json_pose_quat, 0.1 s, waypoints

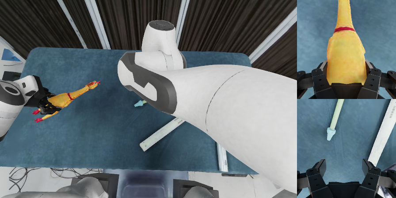R 424 23 209, -20 15 -97, -64 -76 2, 64. L 379 435 153, 21 -27 -94, -83 -55 -3, 59. Camera 144 -19 844, 38 4 -92, 8 -100 -1
{"right": {"position": [0.424, 0.023, 0.209], "rotation": [0.035, -0.932, 0.341, 0.121], "gripper": 0.064}, "left": {"position": [0.379, 0.435, 0.153], "rotation": [0.070, 0.866, -0.467, 0.162], "gripper": 0.059}}

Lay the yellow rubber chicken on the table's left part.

{"right": {"position": [0.407, -0.014, 0.204], "rotation": [0.035, -0.947, 0.300, 0.104]}, "left": {"position": [0.386, 0.471, 0.144], "rotation": [0.083, 0.867, -0.468, 0.152], "gripper": 0.019}}
